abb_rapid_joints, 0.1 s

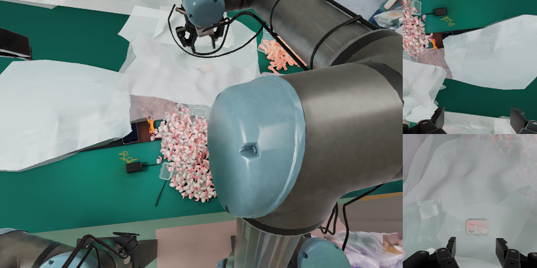R joints 100 -63 85 -110 -99 0, 622 -46 150, 0 -15 -99, -18 97 -15, 59. L joints 72 -127 112 -103 -81 -16, 373 313 432, 48 1 -88, -1 100 1, 88. Camera 90 11 771, 36 -5 -93, -5 -100 4
T_ROB_R: MoveAbsJ [100.2,-63.4,85.0,-110.2,-98.9,-0.1], vmax, fine, tool0;
T_ROB_R: g_MoveTo 58.6;
T_ROB_L: MoveAbsJ [72.2,-126.5,112.0,-102.5,-80.8,-16.1], vmax, fine, tool0;
T_ROB_L: g_MoveTo 87.6;

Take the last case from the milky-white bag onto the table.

T_ROB_R: MoveAbsJ [100.9,-62.6,85.6,-111.7,-98.9,0.7], vmax, fine, tool0;
